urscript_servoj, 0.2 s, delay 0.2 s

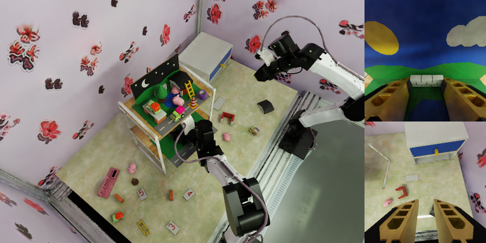R joints -7 62 68 -61 -1 -1, 271 -333 241, 57 -5 -82, -9 -100 0, 25. L joints -39 97 55 23 -27 -9, 431 68 186, 94 -16 -30, -16 -99 0, 53. Camera 119 448 1024, 31 -42 -86, -81 -59 0
servoj([-0.1143, 1.0758, 1.1850, -1.0570, -0.0162, -0.0189]) # right
rq_move(186) # right
servoj([-0.6762, 1.6963, 0.9591, 0.4064, -0.4649, -0.1539]) # left
rq_move(108) # left

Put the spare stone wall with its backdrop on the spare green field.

rq_move(183) # right
servoj([-0.6753, 1.6991, 0.9567, 0.4110, -0.4649, -0.1539]) # left
rq_move(51) # left
